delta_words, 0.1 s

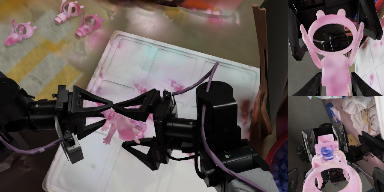R -37 576 229, -94 27 23, 14 88 -45, 89. L -72 585 265, 100 2 8, 0 96 -26, 34. Camera 814, 0 89 46, 100 0 0

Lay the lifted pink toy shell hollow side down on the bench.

R right 3 up 2 tipaway 1 open 1 L left 5 down 1 tipaway 0 close 14
